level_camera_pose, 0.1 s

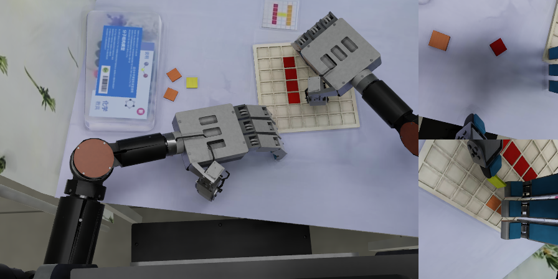R 239 877 405, 30 95 5, 2 5 -100, 12, tips -99 -69 134, -89 -97 126, -59 -104 114, -34 -119 109. L 31 874 187, -15 98 -13, 66 19 73, 142, tips -105 37 147, -155 202 129, -125 219 128, -95 235 127. Camera 907, 0 96 28, 100 0 0
R560719351530595505502505400012t500500500i500500500m500500500r500500500 L508718297485598487566519573142t500500500i500500500m500500500r500500500

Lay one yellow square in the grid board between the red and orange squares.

R562719351531595506503505400011i500499501 L508718297486598487566519573142i501499501m500499500r500499500
